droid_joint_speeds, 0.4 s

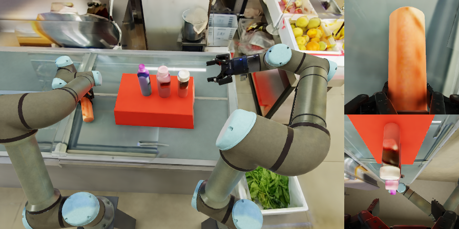R joints 65 -77 84 -50 -30 -145, 563 -166 376, 2 94 -33, -100 0 -7, 88. L joints 98 -54 88 -117 -92 -11, 613 524 18, -13 -5 -99, -35 94 0, 57. Camera -90 -43 1056, 53 3 -85, 5 -100 0

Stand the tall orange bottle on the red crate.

[0.00, 0.00, 0.00, 0.00, 0.00, 0.00, 0.00, -0.04, -0.21, 0.03, 0.08, -0.04, 0.03, 0.80]
